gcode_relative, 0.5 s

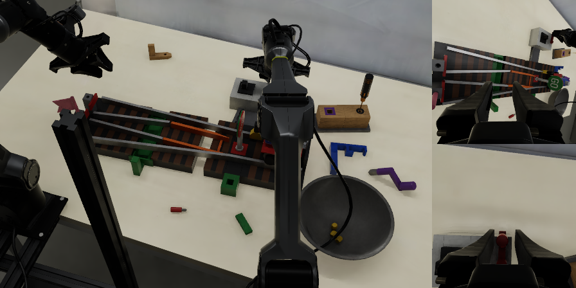R 559 -84 70, 42 7 -91, 17 -99 0, 28. L 292 247 207, 40 -43 -81, 28 -78 56, 28. Camera -360 -317 960, 57 25 -78, 40 -92 0

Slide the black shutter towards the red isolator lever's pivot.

T1 G91 G1 X-22.2 Y11.6 Z32.6 A0.0 B0.0 C0.0 S27.8
T2 G91 G1 X0.0 Y0.0 Z0.0 A0.0 B0.0 C0.0 S28.3
